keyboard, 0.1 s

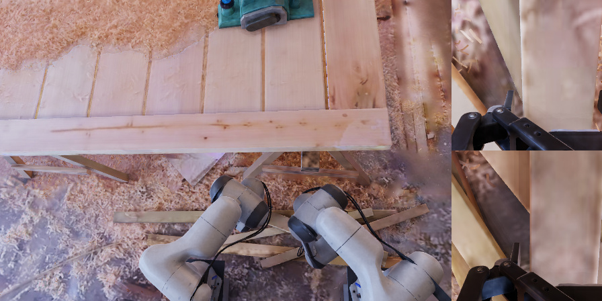R 203 1925 220, 19 98 -6, -36 1 -93, 88. L -139 1931 353, -7 100 3, 38 0 92, 88. Camera 1986, -14 93 34, 99 15 0

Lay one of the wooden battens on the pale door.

-
